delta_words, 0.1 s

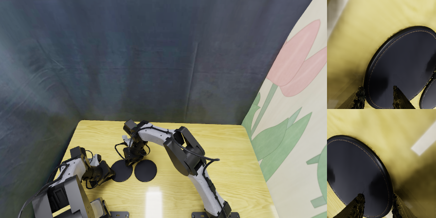R -162 795 360, -40 87 -30, 72 49 49, 31. L -242 795 300, 41 87 27, 69 -49 54, 30. Camera 816, 1 74 68, 100 -1 0

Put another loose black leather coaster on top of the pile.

R left 8 up 32 near 6 tipaway 1 ccw 1 tipleft 3 open 1 L right 15 up 37 away 11 tipaway 4 cw 2 tipright 3 close 1
